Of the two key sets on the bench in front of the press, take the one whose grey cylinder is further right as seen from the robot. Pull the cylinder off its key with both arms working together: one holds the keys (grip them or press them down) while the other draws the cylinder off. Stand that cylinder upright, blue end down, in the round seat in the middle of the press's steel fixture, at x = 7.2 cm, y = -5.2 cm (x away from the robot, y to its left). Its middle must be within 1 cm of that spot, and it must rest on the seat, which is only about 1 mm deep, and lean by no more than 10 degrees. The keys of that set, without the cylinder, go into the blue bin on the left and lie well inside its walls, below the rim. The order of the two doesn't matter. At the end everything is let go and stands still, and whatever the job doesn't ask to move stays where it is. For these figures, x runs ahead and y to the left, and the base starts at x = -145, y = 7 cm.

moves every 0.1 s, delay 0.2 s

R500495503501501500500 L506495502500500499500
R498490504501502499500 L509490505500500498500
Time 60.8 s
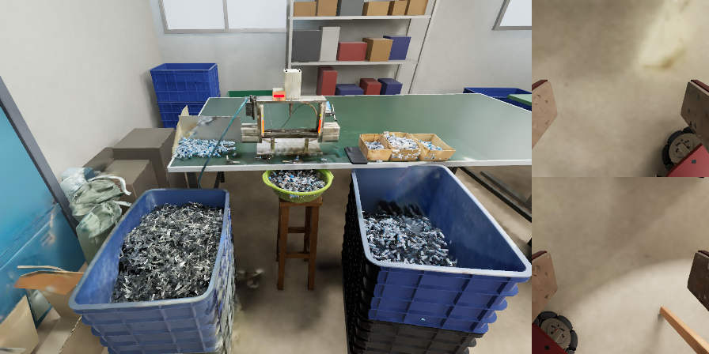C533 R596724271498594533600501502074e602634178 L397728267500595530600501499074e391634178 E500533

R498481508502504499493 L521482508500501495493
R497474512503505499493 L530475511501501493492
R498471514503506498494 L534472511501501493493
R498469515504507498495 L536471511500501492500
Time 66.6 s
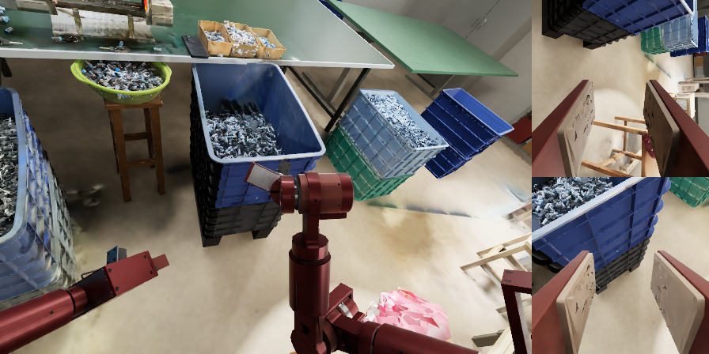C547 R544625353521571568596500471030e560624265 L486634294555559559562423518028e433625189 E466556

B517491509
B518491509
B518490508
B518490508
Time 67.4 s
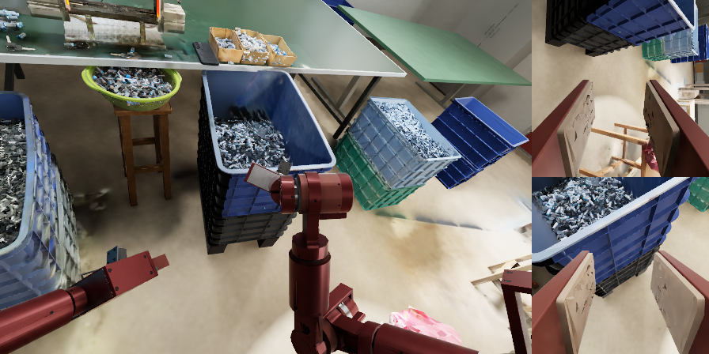C547 R544625353521571568596500471030e560624265 L486634294555559559562423518028e433625189 E466556

B517491509
B518491509
B518491508
B518491509
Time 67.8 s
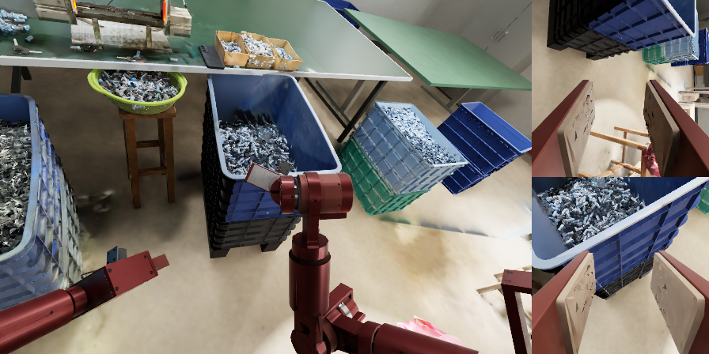C547 R544625353521571568596500471030e560624265 L486634294555559559562423518028e433625189 E466556

B518490509
B517490509
B517490509
B517491508
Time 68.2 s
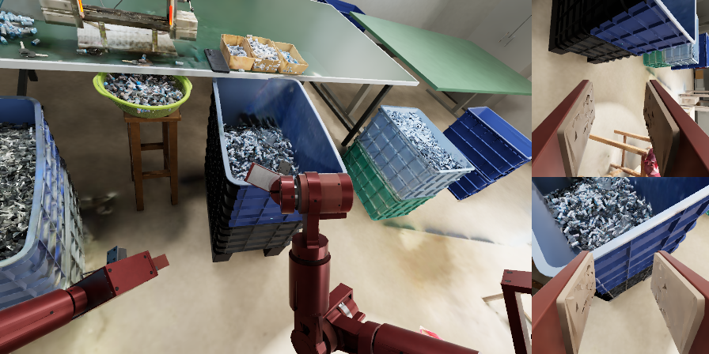C547 R544625353521571568596500471030e560624265 L486634294555559559562423518028e433625189 E466556

B517491508
B518491509
B518491509
B518491509
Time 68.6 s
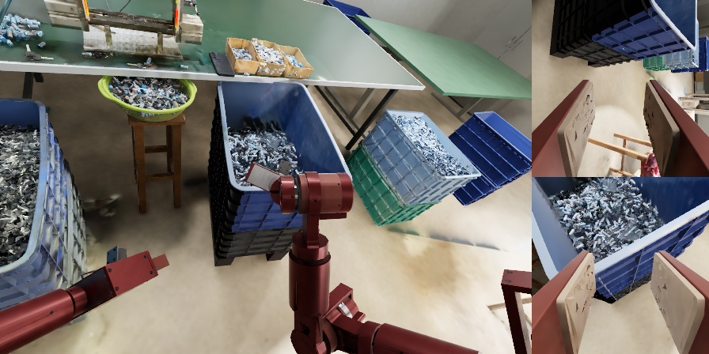C547 R544625353521571568596500471030e560624265 L486634294555559559562423518028e433625189 E466556

B517491509
B517491509
B517491509
B517490509
